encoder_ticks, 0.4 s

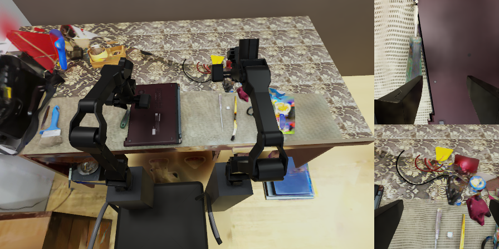R joints 0 71 73 -44 -1 -1, 354 -229 261, 74 2 -67, 2 -100 -1, 86. L joints -7 95 75 -66 -2 1, 308 200 102, 8 3 -100, -13 -99 -4, 45. Camera -191 -30 845, 48 -2 -88, -5 -100 -1
2047,2858,2881,1542,2035,2041,86,1970,3127,2899,1299,2021,2059,45

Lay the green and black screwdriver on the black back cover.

2047,2858,2881,1542,2035,2041,86,2112,3101,2802,1376,2059,2237,45
